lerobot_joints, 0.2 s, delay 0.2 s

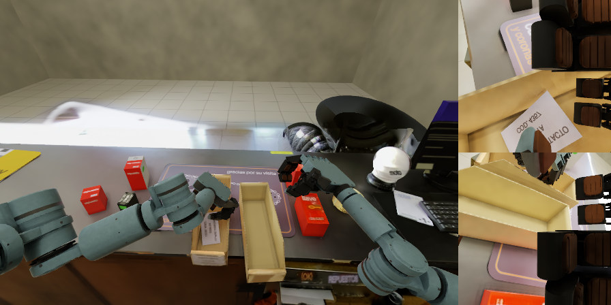R joints 128 -66 23 107 -42 -51 -76, 462 -168 234, -2 53 -85, -99 10 9, 37, tips -72 -74 107, -78 -119 114, -57 -134 114, -14 -82 62, 5 -92 53. L joints -149 -101 -25 70 4 -69 150, 483 62 89, -26 48 -84, 96 12 -23, 41, tips -74 77 106, -76 126 112, -55 140 112, -12 83 62, 8 92 53. Torso joints 299. Base. Camera 53 -1 646, 81 0 -59, 0 -100 0
{"right_j1.pos": 128.5, "right_j2.pos": -65.6, "right_j3.pos": 23.1, "right_j4.pos": 106.6, "right_j5.pos": -42.1, "right_j6.pos": -51.4, "right_j7.pos": -76.2, "right_grip.pos": 26, "right_thumb_x.pos": -72.3, "right_thumb_y.pos": -73.9, "right_thumb_z.pos": 107.3, "right_index_x.pos": -77.6, "right_index_y.pos": -119.0, "right_index_z.pos": 114.4, "right_middle_x.pos": -56.7, "right_middle_y.pos": -134.4, "right_middle_z.pos": 113.5, "right_ring_x.pos": -14.1, "right_ring_y.pos": -81.6, "right_ring_z.pos": 61.9, "right_little_x.pos": 5.5, "right_little_y.pos": -92.0, "right_little_z.pos": 53.1, "left_j1.pos": -148.6, "left_j2.pos": -101.0, "left_j3.pos": -24.6, "left_j4.pos": 69.8, "left_j5.pos": 4.5, "left_j6.pos": -69.5, "left_j7.pos": 150.1, "left_grip.pos": 28, "left_thumb_x.pos": -73.7, "left_thumb_y.pos": 76.5, "left_thumb_z.pos": 105.9, "left_index_x.pos": -76.4, "left_index_y.pos": 125.7, "left_index_z.pos": 112.2, "left_middle_x.pos": -54.6, "left_middle_y.pos": 139.8, "left_middle_z.pos": 111.8, "left_ring_x.pos": -12.1, "left_ring_y.pos": 82.7, "left_ring_z.pos": 61.7, "left_little_x.pos": 8.2, "left_little_y.pos": 92.1, "left_little_z.pos": 53.5, "t1.pos": 299.1, "forward.pos": 0.0, "left.pos": 0.0, "turn_left.pos": 0.0}

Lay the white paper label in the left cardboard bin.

{"right_j1.pos": 128.5, "right_j2.pos": -65.6, "right_j3.pos": 23.1, "right_j4.pos": 106.6, "right_j5.pos": -42.1, "right_j6.pos": -51.4, "right_j7.pos": -76.2, "right_grip.pos": 28, "right_thumb_x.pos": -72.0, "right_thumb_y.pos": -74.2, "right_thumb_z.pos": 106.9, "right_index_x.pos": -77.3, "right_index_y.pos": -118.4, "right_index_z.pos": 114.2, "right_middle_x.pos": -56.4, "right_middle_y.pos": -133.7, "right_middle_z.pos": 113.3, "right_ring_x.pos": -14.1, "right_ring_y.pos": -81.5, "right_ring_z.pos": 61.6, "right_little_x.pos": 5.5, "right_little_y.pos": -91.8, "right_little_z.pos": 52.8, "left_j1.pos": -151.4, "left_j2.pos": -94.8, "left_j3.pos": -23.9, "left_j4.pos": 87.7, "left_j5.pos": 7.9, "left_j6.pos": -77.7, "left_j7.pos": 144.3, "left_grip.pos": 30, "left_thumb_x.pos": -73.5, "left_thumb_y.pos": 77.0, "left_thumb_z.pos": 105.5, "left_index_x.pos": -76.3, "left_index_y.pos": 125.4, "left_index_z.pos": 112.1, "left_middle_x.pos": -54.5, "left_middle_y.pos": 139.5, "left_middle_z.pos": 111.7, "left_ring_x.pos": -12.1, "left_ring_y.pos": 82.4, "left_ring_z.pos": 61.0, "left_little_x.pos": 8.2, "left_little_y.pos": 92.2, "left_little_z.pos": 53.7, "t1.pos": 299.1, "forward.pos": 0.0, "left.pos": 0.0, "turn_left.pos": 0.0}
